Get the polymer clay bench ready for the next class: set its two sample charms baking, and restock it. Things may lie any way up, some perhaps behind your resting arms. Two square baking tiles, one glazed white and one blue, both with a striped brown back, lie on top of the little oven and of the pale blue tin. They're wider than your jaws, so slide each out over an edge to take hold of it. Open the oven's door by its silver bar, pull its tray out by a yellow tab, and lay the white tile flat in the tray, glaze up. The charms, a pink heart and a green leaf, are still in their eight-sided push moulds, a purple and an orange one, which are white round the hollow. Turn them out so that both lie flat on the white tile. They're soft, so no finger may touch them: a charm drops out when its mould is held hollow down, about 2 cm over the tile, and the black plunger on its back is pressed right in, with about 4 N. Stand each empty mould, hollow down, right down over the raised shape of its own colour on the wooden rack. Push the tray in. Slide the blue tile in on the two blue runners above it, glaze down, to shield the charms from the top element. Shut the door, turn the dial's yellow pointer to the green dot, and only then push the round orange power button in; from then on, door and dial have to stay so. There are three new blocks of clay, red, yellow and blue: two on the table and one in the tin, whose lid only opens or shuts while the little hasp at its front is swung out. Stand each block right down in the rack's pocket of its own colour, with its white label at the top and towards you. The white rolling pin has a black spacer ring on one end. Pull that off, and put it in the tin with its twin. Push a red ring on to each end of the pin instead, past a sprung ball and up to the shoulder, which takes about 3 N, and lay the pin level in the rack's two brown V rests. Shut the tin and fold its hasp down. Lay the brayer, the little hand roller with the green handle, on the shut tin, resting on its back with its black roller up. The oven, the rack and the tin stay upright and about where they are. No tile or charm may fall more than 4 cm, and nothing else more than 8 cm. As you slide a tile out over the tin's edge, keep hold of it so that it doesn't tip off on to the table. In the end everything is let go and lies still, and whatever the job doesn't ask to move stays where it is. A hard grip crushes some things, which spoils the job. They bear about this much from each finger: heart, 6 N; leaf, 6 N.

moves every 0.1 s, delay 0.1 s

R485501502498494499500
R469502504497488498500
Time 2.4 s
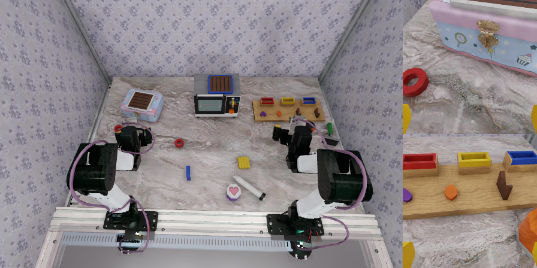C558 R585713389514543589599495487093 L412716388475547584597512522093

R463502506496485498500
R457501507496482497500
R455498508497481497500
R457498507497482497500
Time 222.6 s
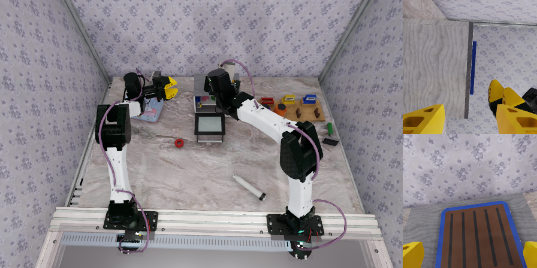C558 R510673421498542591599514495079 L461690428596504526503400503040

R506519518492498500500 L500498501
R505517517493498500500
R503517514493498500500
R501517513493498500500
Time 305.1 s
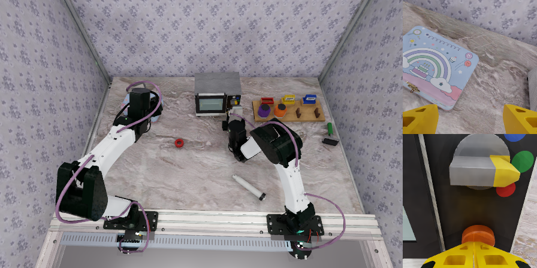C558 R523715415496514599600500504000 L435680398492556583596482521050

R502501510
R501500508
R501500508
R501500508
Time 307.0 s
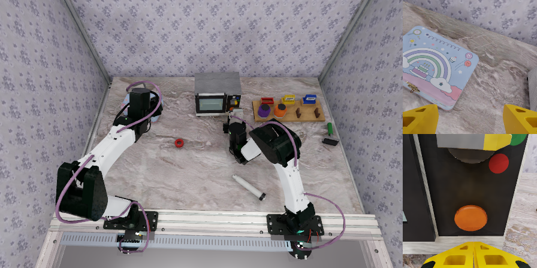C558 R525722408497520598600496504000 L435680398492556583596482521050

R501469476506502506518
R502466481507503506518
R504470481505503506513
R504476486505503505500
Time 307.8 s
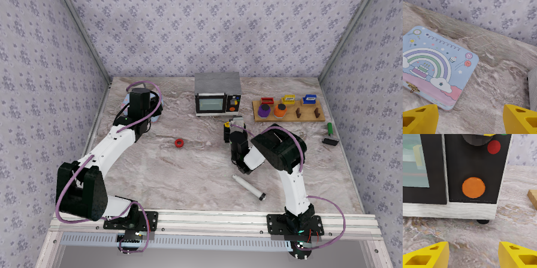C558 R523716399494519598600496507039 L435680398492556583596482521050

R502480494504502505500
R504484494504502504500
R504484494504502504500
R504483494504502505500
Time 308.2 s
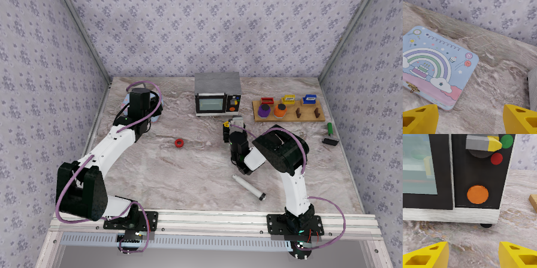C558 R524716399494519598600496507039 L435680398492556583596482521050

R502483495504502505500
R500485498504502505500
R500492499502501503500
hold
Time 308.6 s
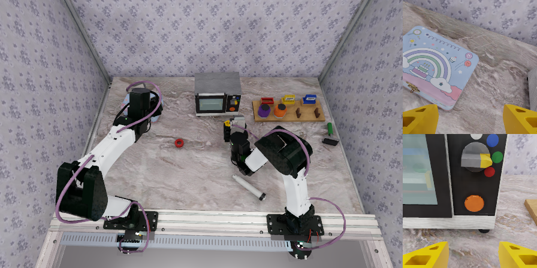C558 R524711398495515599600500505039 L435680398492556583596482521050

hold
hold
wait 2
L491511500504505503500
L482523500507510506500
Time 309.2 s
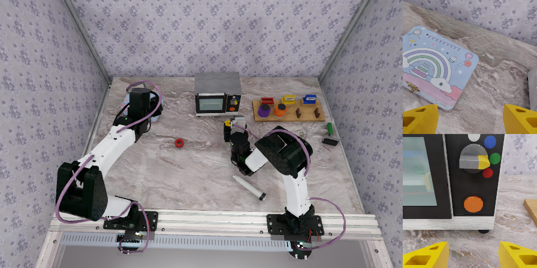C558 R524711398496515599600500504039 L435681398493555583596482520050

L479528499508512507500
L480521501512515509492
L485510506518518509492
L486509507518518509495
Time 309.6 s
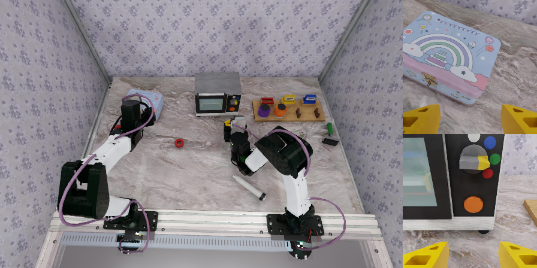C558 R524711398496515599600500504039 L423696396497552586599488510042

L485514506516517509495
L486516506515517509500
L485516504515516509500
L492508504513513508500
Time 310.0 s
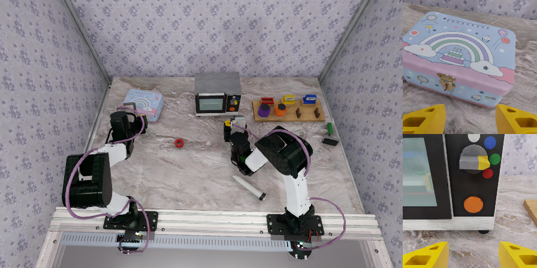C558 R524711398496515599600500504039 L416705396503546589600493500038

L495503503513512507500
L496500504512511507500
L493505501510509506500
L494508499507508505500
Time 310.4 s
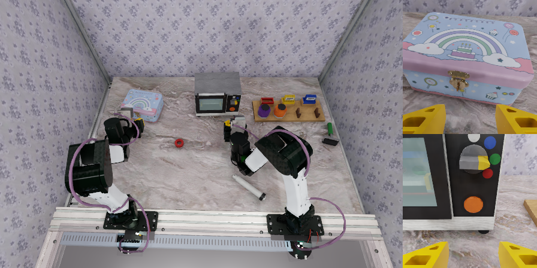C558 R524711398496515599600500504039 L412709397508540591600497492038

L497505499507507505500
L498503499506507504500
L499504498505506504500
L499505497504505503500
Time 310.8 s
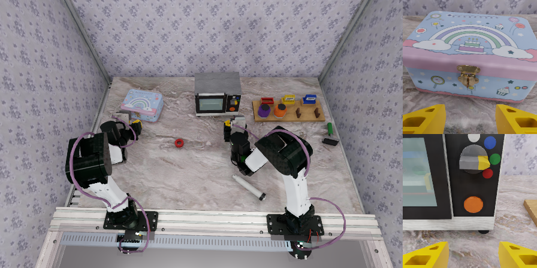C558 R524711398496515599600500504039 L410711398511536593599500488038

L499506497503505503500
L499507497503504502500
L500506497503504502500
L501504497502503502500
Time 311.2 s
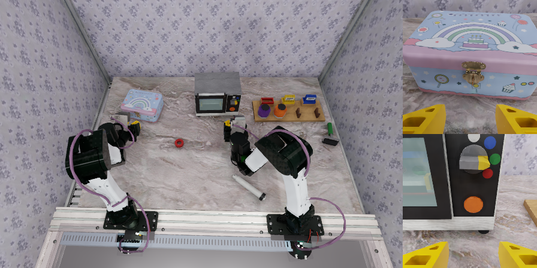C558 R524711398496515599600500504039 L409713398513535593599502486038

L503502497502503502500
L503501497
L503502496
L502503496
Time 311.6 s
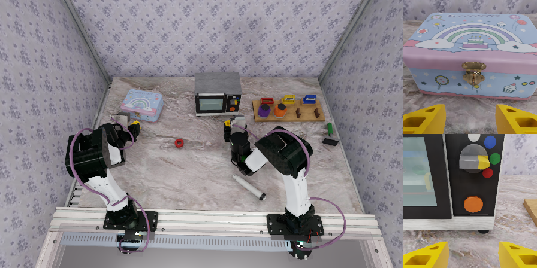C558 R524712397496515599600500504039 L409712397514533593599503484038

L502503497
L501502498
hold
hold
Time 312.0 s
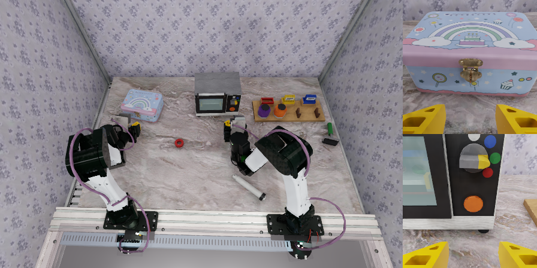C558 R524712397496515599600500504039 L410713397515533593598504483038

hold
L500505508499501499500
L501509516
L502509524499502499500
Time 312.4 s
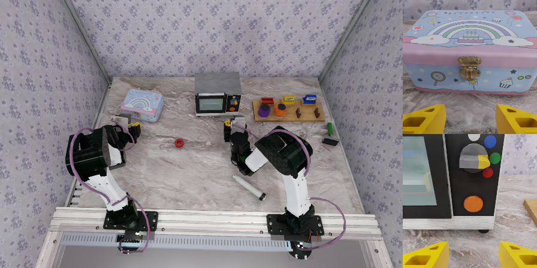C558 R524712397496515599600500504039 L410716397515535592598502483038

L503500529502503500500
L504493526503503501500
L507494522503503501500
L507496518502503500500
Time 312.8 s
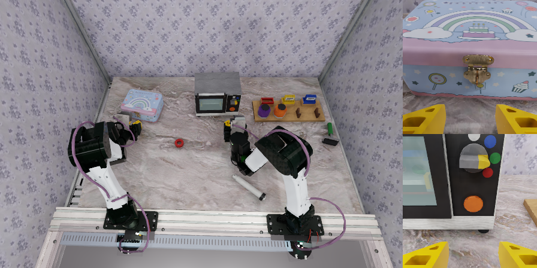C558 R524712397496515599600500504039 L409718404517535592598503481038

L506498517
L506496517
L506494514
L506494514502502500500
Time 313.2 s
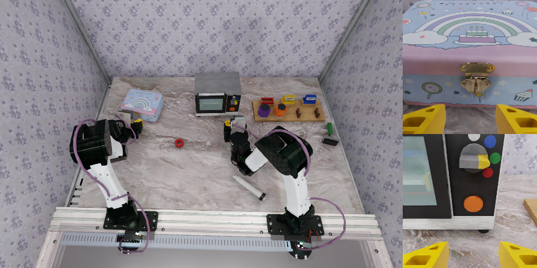C558 R524712397496515599600500504039 L410718406518535592598503480038

L505495515
L505496516502502500500
L505495513
L505495510
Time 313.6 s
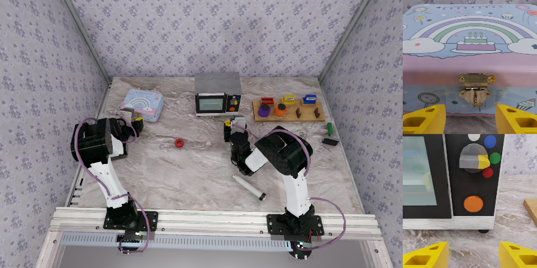C558 R524712397496515599600500504039 L410719408519534592598503479038

L505494509
L505494509
L505494509
L505494508
L504495506
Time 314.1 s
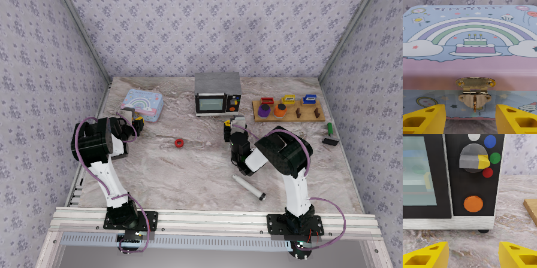C558 R524712397496515599600500504039 L411718410520533592598504478038

L502498503
hold
hold
L500501501499500500482
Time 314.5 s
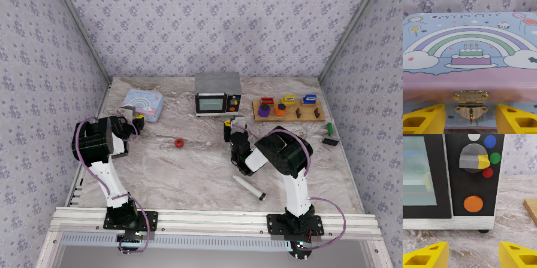C558 R524712397496515599600500504039 L412717410520532593597504478034

L500501501499500500482
L500501500499500500479
L500503498499500500487
L500503498499499500491
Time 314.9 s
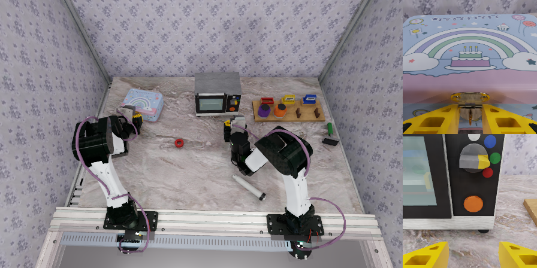C558 R524712397496515599600500504039 L412717411520532593597504478017

L500503498499499500492
L500503498499499500492
L500503499
L500503498
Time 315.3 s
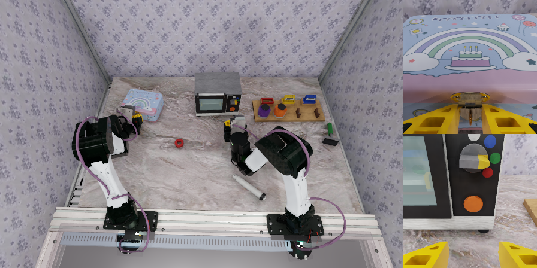C558 R524712397496515599600500504039 L412717411520532593597504478017

L499503498
L500503499
L500502498
L500502498
L500502498
L500502498
L500502498
L500502498
L500502498
L500502498
L499506497494500501490
L498510495490499503490
L498510495488499503490
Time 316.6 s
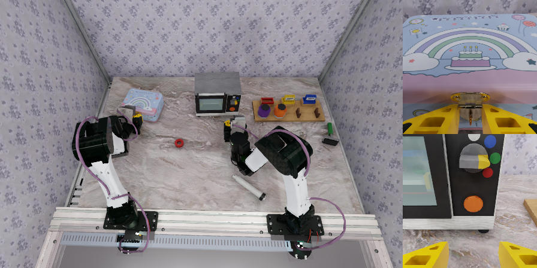C558 R524712397496515599600500504039 L412717410519534592597504478017

L497510495486499504490
L497510496485500504490
L497510496485500504490
L497510496485500504490
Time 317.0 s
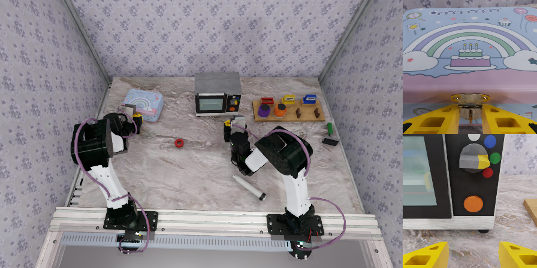C558 R524712397496515599600500504039 L412717410519541589597504478017

L497510495485499504490
L497510495484499504490
L497509494484499504490
L497509494484499504490
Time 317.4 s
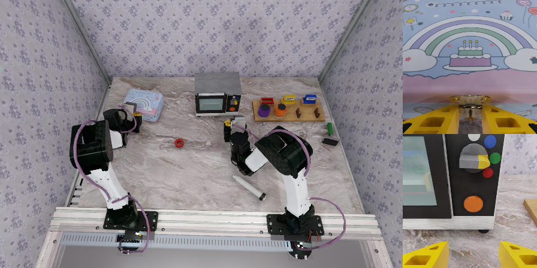C558 R524712397496515599600500504039 L412717410517550585597504477017

L497509493484499504490
L496509493484499504490
L496509492483500504490
L496509491483500504490
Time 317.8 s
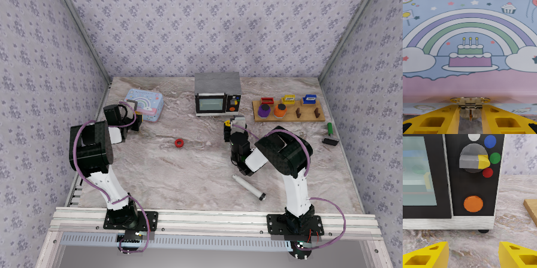C558 R524712397496515599600500504039 L412717411517558580597504477017

L497509490483499504490
L497508489482499504490
L496507489482499505490
L496507489482499505490
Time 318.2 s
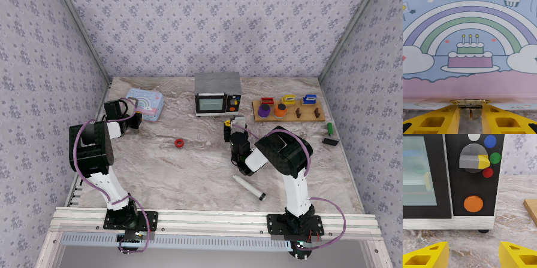C558 R524712397496515599600500504039 L412717411515567572597504476017

L497508488482499504490
L496507487482499504490
L496507487482499504490
L496506488482500504490
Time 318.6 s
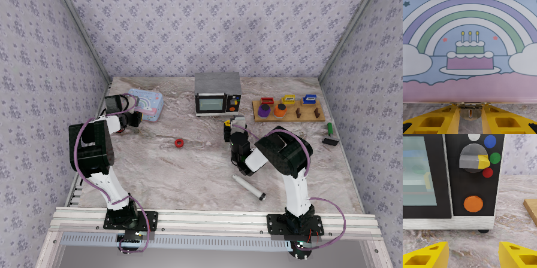C558 R524712397496515599600500504039 L412717410512575565597504477017

L497506490483500504490
L497505491483500504490
L497504491483500504490
L497504491483500504490
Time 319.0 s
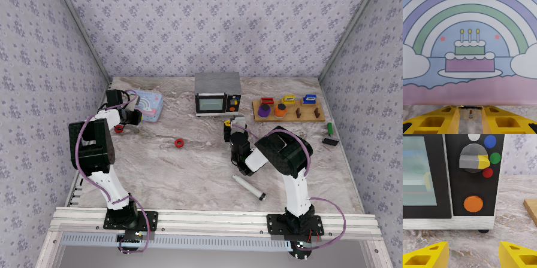C558 R524712397496515599600500504039 L412717409509584553597504477017

L497503491483500503490
L497502491483500503490
L497502491483500503490
L497500490484500503490
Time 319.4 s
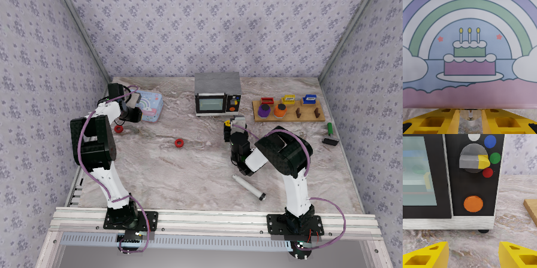C558 R524712397496515599600500504039 L412716409507589545597504476017

L497499489483500503490
L497498488483500503490
L497497488483499503490
L497497486483499503490
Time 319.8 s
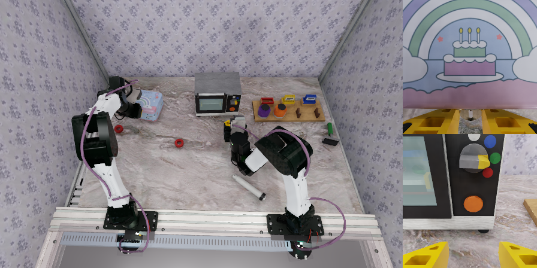C558 R524712397496515599600500504039 L412713411506593537597504476017

L497497486482499503490
L498491487484499502490
L499486489485499501490
L501480492488499500490
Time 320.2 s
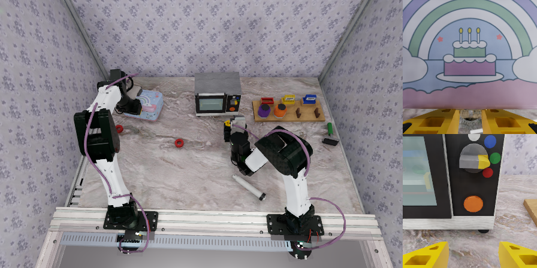C558 R524712397496515599600500504039 L412710411504596527597503475017

L503474496491499499490
L504470502495499498490
L505466506497499498490
L506467510498499498490
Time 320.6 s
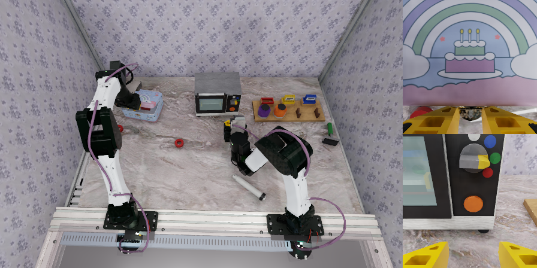C558 R524712397496515599600500504039 L412702413503597523597503475017

L506470511498499498490
L506473515500500499490
L505476519502501499490
L503483512
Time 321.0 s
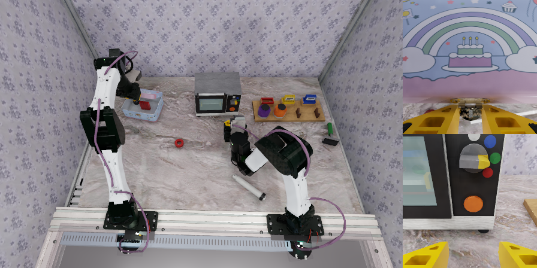C558 R524712397496515599600500504039 L414693420503597526597504475017

L502490503
L501496495
L500496496
L500495497
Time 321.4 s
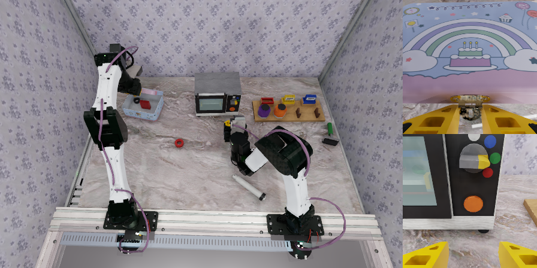C558 R524712397496515599600500504039 L414692422503596526597504474017

L500495497
L500495498
L500496500
L500497501
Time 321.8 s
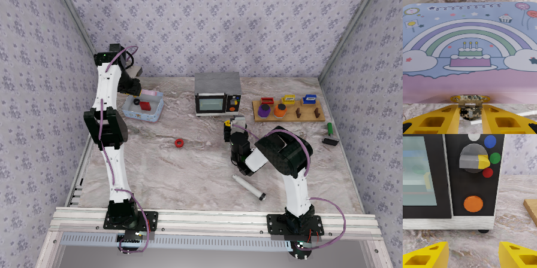C558 R524712397496515599600500504039 L414691421503597525597503474017

L500498502
hold
hold
hold
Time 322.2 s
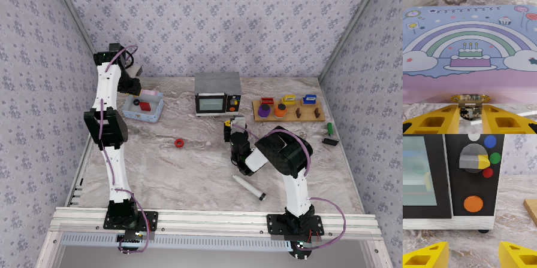C558 R524712397496515599600500504039 L414691421503597525597503474017

hold
L501500501500500499514
L500500501500500499509
L500500500500500500525
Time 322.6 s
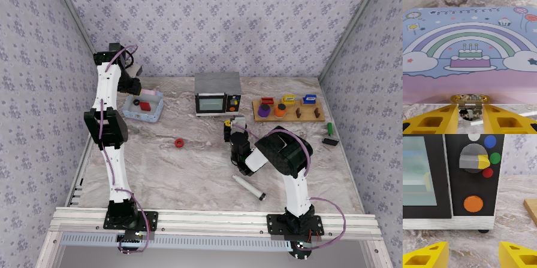C558 R524712397496515599600500504039 L415690422504596526597503474027

L500503499499500500517
L500492498502499500510
L499480498506498499500
L501467499512497498500
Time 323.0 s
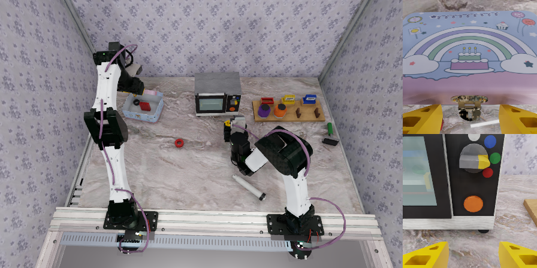C558 R524712397496515599600500504039 L415690422504596526597503474043

L504452500519497498500
L507446504528497497500
L510446509535497497500
L513456507537497496500
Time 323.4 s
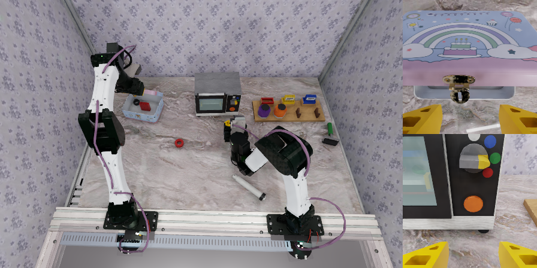C558 R524712397496515599600500505039 L417684417507593536597501477043

L514464508539498496500
L514470502540498495495
L517470497541499495495
L517469492541500495495
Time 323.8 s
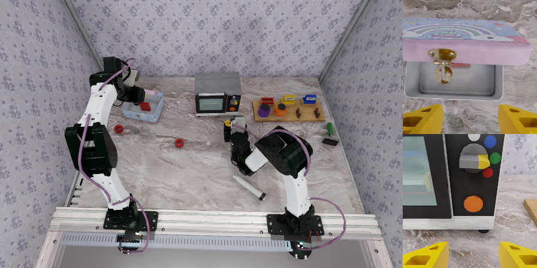C558 R524712397496515599600500505039 L421687407512581558598500480039

L517468489542501495500
L512466498536501497500
L510470503536500497500
L510474507537499498500
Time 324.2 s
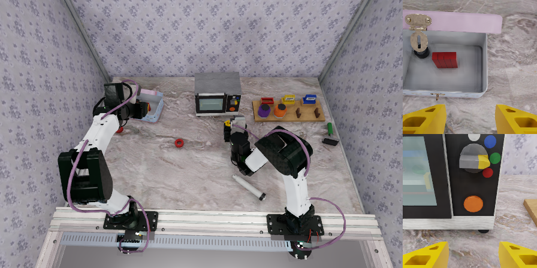C558 R524712397496515599600500505039 L424688402515566573598500480037

L510484513538498498500
L509482526540497498500
L508477542542496497500
L506479547540495497500
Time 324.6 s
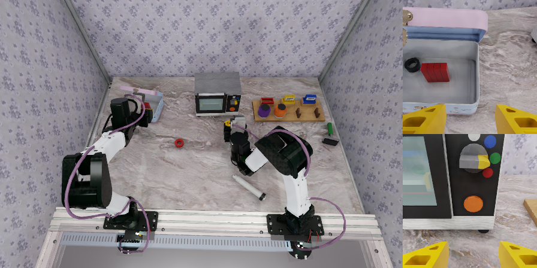C558 R524712397496515599600500505039 L429697405518546587598500479037

L505478541536495497500
L504475528531496497494
L503473517528497498494
L503477510523498498500
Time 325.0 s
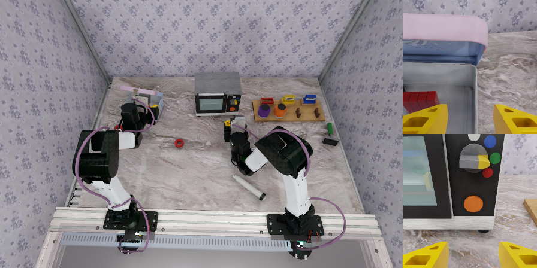C558 R524712397496515599600500505039 L432701413519531593598500479032

L503483506519498499500
L502484504516498499500
L502484502514498499500
L501485501513497499500
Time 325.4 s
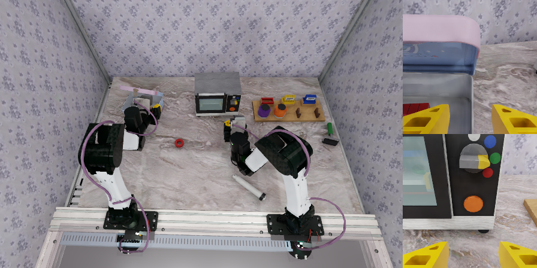C558 R524712397496515599600500505039 L434703415521524595598501478032

L501487500512497499500
L501489500511497499500
L500490500510497499500
L498487499510497499500
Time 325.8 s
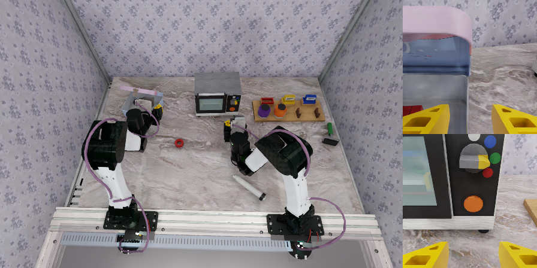C558 R524712397496515599600500505039 L435705415522521595597501477032

L497484499510497500500
L497483498509497500500
L497483498508497500500
L497485498508497500500
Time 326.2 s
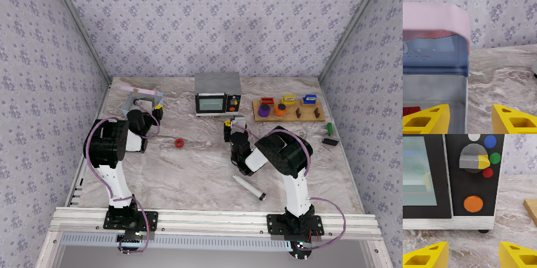C558 R524712397496515599600500505039 L435705415522520595597501477032

L497485498508497500500
L497485499507497500500
L498486500506498500500
L498488500505498500500
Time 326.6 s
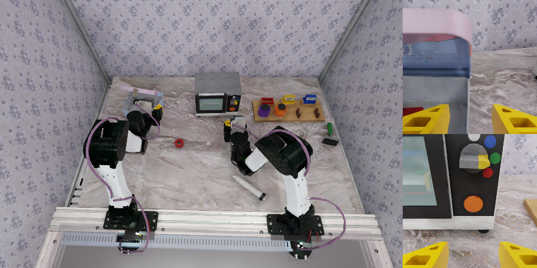C558 R524712397496515599600500505039 L435703415520516597598502479032

L499491500504499499500
L500494500
L500496500
hold
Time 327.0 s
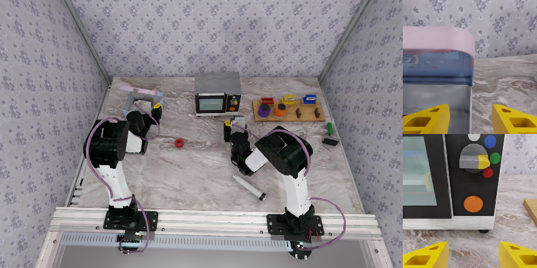C558 R524712397496515599600500505039 L434701415519513597598502480032

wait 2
L501501506
L502503513
L504503519501501500500
L505504524
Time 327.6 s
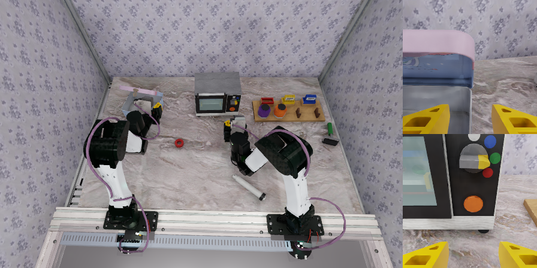C558 R524712397496515599600500505039 L435701417520512597598502480032

L503504519
L503502517501501500500
L502502516
L503503517
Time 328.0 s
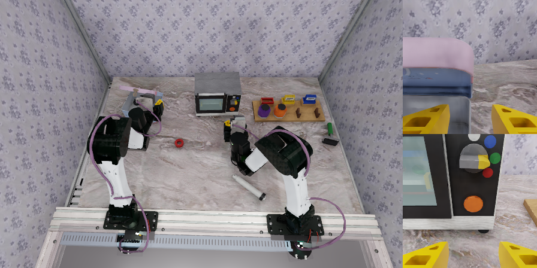C558 R524712397496515599600500505039 L436701421520511597598502480032

L503503516501501500500
L503502515
L503503514
L503502513501501500500
